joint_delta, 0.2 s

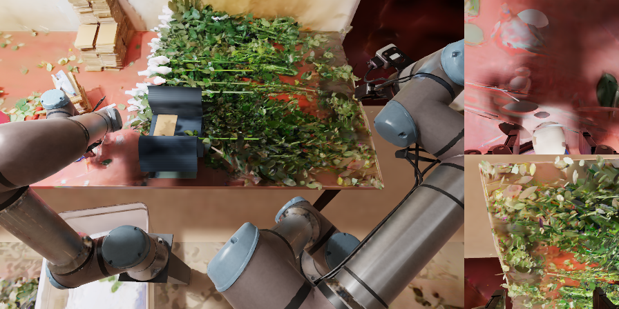R joints 45 -127 110 -95 -70 -40, 378 -365 1214, 50 -1 -87, 1 100 -1, 88. L joints 109 -74 121 -137 -87 -90, 407 604 808, -2 6 -100, -94 -33 0, 63. Camera -127 3 1795, 47 2 -88, 4 -100 0

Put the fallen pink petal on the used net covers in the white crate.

L505514503483492508499
